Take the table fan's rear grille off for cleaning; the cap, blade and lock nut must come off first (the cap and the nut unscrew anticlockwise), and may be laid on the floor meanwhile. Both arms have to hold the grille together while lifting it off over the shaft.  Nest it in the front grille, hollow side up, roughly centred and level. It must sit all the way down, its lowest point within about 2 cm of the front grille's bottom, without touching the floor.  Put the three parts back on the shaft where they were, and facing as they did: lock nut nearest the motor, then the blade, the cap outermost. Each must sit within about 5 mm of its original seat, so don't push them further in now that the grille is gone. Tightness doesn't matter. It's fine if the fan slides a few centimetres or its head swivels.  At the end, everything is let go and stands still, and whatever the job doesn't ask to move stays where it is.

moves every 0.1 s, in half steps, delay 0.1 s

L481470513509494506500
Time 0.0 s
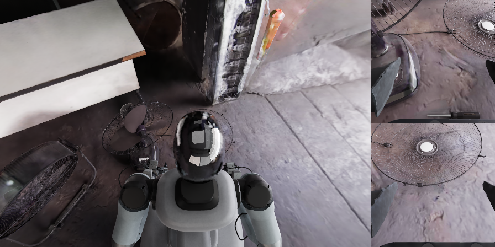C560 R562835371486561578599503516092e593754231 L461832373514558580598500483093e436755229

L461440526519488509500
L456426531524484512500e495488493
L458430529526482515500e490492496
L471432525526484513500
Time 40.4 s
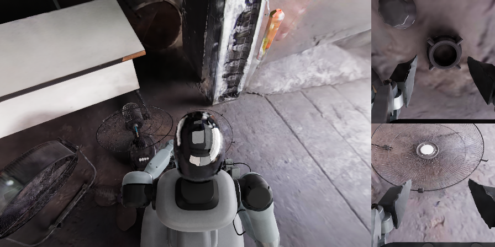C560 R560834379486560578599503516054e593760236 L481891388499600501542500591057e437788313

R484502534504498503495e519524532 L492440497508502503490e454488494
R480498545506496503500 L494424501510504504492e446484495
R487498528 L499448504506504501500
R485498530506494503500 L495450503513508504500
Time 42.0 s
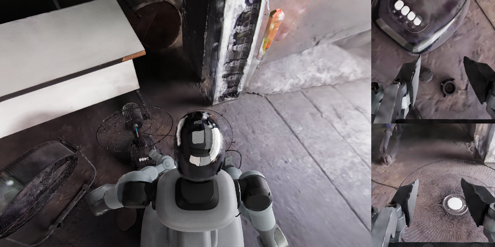C560 R539828406463533587593508537049e596776258 L455850383474585546563479575048e402771296

R455484523513492506500 L451456487522512514500e464462449
R456486519511492506500 L458464487518510511500e471466446
R458486517513490506500 L454466484518508511500
R453482516515490507500e503514531 L447458491522510514500
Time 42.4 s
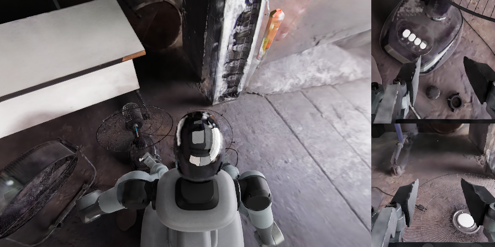C560 R531824410457524587590508543049e594779263 L445843381470575559570475567048e395763288

R457486513511492506500 L452466485518510513500
R458484509511490506500 L454468486516510511500e478456451
R456480511513490506500 L447464487520510514500e479452446
R458482509511492506500 L447468487518508513500
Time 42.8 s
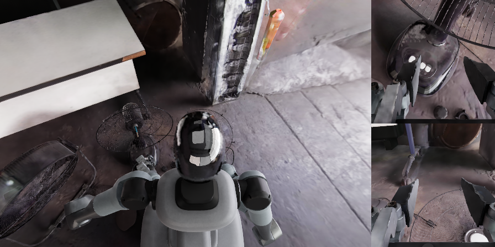C560 R521820413449512585586508550049e594782269 L433834379468560573578473557048e388752280

R454480506511492506500 L447468489518510513500
R453478504513490506500e501510531 L441464492520510516500e480448464
R457478505513490506500e505508531 L445472488518508515500e491460456
R459480503513490504500 L444474486518508513500
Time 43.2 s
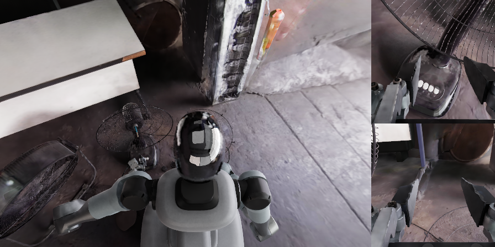C560 R513815414444503583583507555049e592784273 L424828378468548582583473548048e384743275

R455478500513490506500 L437468489520510516500
R457478501511492506500 L443472492518510515500e508470441
R459476501511492506500 L443472490518508515500e536488399
R456472498513490506500e502506535 L433468486520508516500
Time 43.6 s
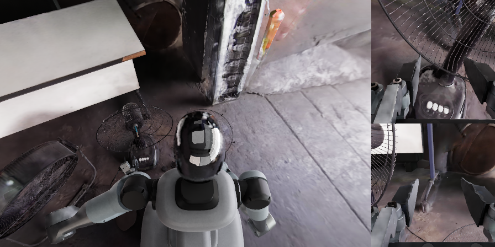C560 R505811414439493579579505561049e591786278 L414821376471533590589475538048e384737265

R460474499513490506500e506506536 L433472486518506515500
R462474499513490504500 L435470491518506515500e564508410
R460470499513490504500 L432464492522508516500e579520406
R460470497511492506500 L433470488518506515500
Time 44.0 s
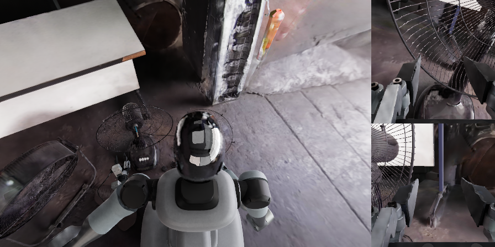C560 R497804414435483574575502567049e590787284 L403814375475517595594479528048e395737247

R460462499513490506500 L422462491519506518500
R453452500515488507500e495506542 L418444496525510521500e591552447
R460438509513492506500e501504541 L410430505522506516500e563534464
R466434510510494504500 L416420516514502511500
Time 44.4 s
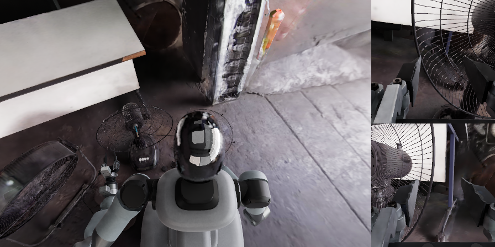C560 R489796414431473567570499572049e588789290 L389804374482499598597486518048e408742236

R483458507 L457444515507502507500
R493482503 L489482504e509502495
L504500499e516510493
hold
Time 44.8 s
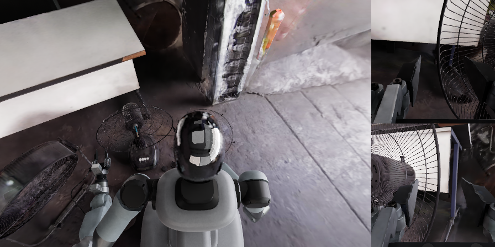C560 R486789415430470565569497573049e588789293 L381796376482494598598489517048e409742235

L500496502
hold
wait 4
R490496508 L500498514
R483494515 L497498526
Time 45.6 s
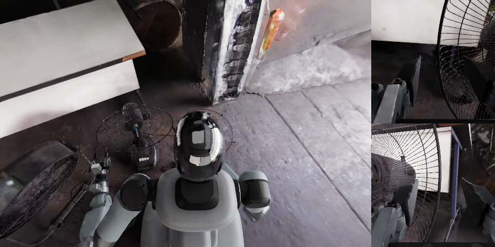C560 R486789415430470565568497573049e587789293 L381796377482494598598489517048e411744235

R481490517500500502500 L497496530e534544504
R485494514 L498498524e549552498
R488496512e508498522 L489496514502496500500
R490498510e514496525 L491496515
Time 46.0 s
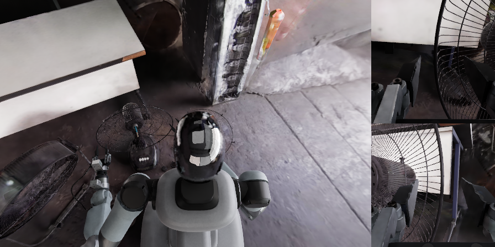C560 R482787418430470565568498573049e585790296 L381795382483494598598489516048e416750235

R490498508 L496502513e532534506
R491498507 L496502513e540540505
R492498509 L492498511
R495498505498500500460 L493498507502500500460
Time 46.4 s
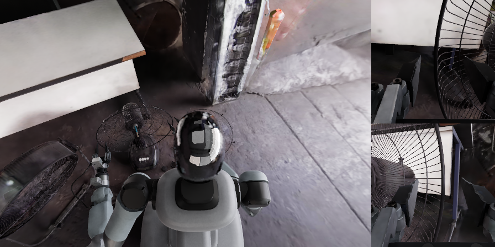C560 R480787420430470565568498573049e586789300 L381795385482493598598489517048e421756236

R499498504498502500460e516496515 L498502502500500500460e524520504
R502496502500502500461e516496513 L496502499500500500461e524518502
R498498498502498500481 L496500499502498500479
R500498498502500500495 L498500500500500500494
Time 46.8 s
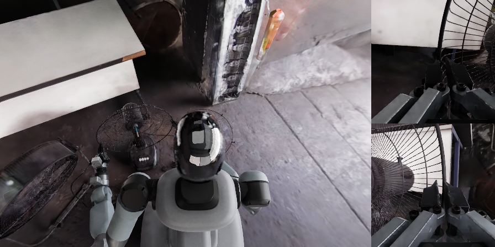C560 R479787421430471566569499572005e587789302 L380795385482493598598490517006e424759237

L500498502500500500495
L500498500500500500495
L500498500500500500495
hold
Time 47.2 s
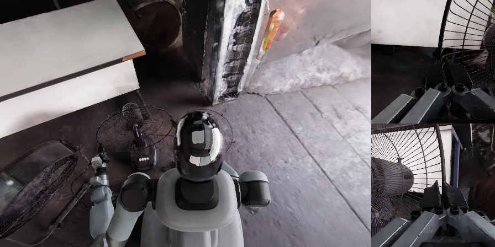C560 R479787421430471566569498572004e587789302 L380795385483493598598490517005e424759237

R504498490 L503498492
R505498483 L505498485
R507498481 L505498481e532506489
R505498483 L505496483e536512490
R505496485 L504494487
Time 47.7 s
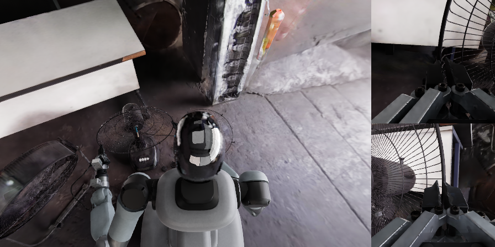C560 R481787418430471566569498572004e589789299 L381795382483494598598490517005e427759235

R505494485e519494497 L504494489
R505498485e521494498 L504496487
R502498490 L502496490e519504495
R501496496 L501494496e516508499
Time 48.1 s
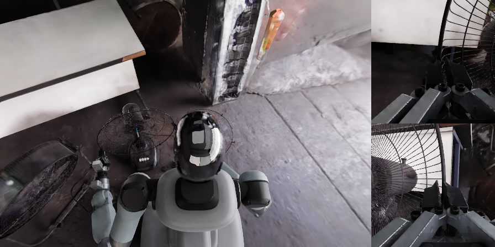C560 R481787415431471566569498572004e591788299 L382795380483494598598490517005e430759234

L500496500
L500496502
L500496502
hold
R509496471 L509494473
R520496443 L520494445
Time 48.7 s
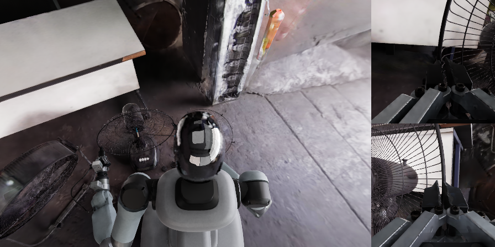C560 R482786414431470566569498572004e592788297 L383794379483493598598490517005e433759233

R518498446 L518498446
R519496449 L519494449
R522490441 L522488441
R519498449 L519496449
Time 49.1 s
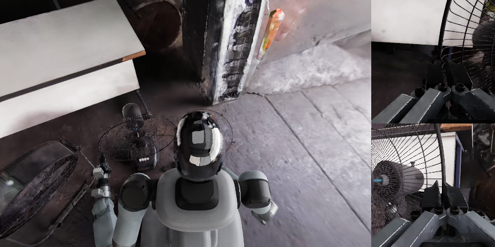C560 R486785403431470565569498572004e598785289 L387793368483493598598490517005e438753227

R532498457e522482453 L532496459
R548494458e531476449 L548494460
R559498453 L559498453
R537500472 L538498470
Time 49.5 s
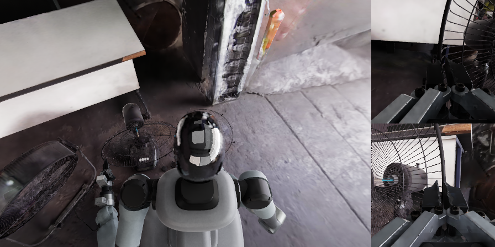C560 R493785394431470565569498572004e604781280 L394793359483493598598490517006e445748221

R543502485 L543500489
R562500493 L561500499
R576504493500502498497e534468469 L576502497500502498495e520482489
R550502494e509482469 L549498498e495480491
